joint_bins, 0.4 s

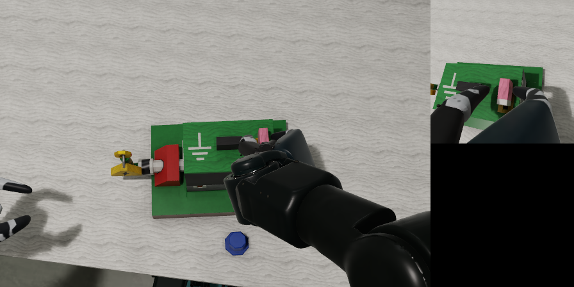R joints -125 -16 132 1 168 18 -57, 503 -34 181, 50 38 -78, 32 -92 -24, 29, tips -6 67 200, 0 113 197, -12 80 139, -35 88 135, -57 99 133. L joints -109 102 -129 -39 -82 2 20, 344 284 222, 28 -94 -18, 76 33 -55, 54, tips -17 69 178, -8 174 173, 5 111 123, 28 117 119, 51 127 115. Camera 196 -3 1006, 33 5 -94, 14 -99 0

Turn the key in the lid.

132 131 129 130 127 125 128 92 128 128 128 128 128 128 128 128 128 128 128 128 128 128 128 128 128 128 128 128 128 128 159 128 128 128 128 128 128 128 128 128 128 128 128 128 128 128
